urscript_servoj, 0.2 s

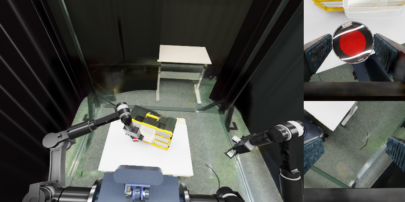R joints 51 -1 -108 101 124 -21, 297 -499 508, 27 1 -96, 63 -76 17, 84. L joints -18 75 -80 83 -89 134, 422 79 336, 21 -7 -98, -33 -94 0, 61. Camera -94 -34 1314, 67 1 -74, 5 -100 3
servoj([0.8934, -0.0254, -1.8788, 1.7704, 2.1620, -0.3616]) # right
rq_move(0) # right
servoj([-0.3138, 1.3074, -1.3881, 1.4459, -1.5499, 2.3457]) # left
rq_move(70) # left

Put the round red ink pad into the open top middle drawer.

servoj([-0.3374, 1.5138, -1.0901, 1.4186, -1.5782, 2.4251]) # left
rq_move(86) # left
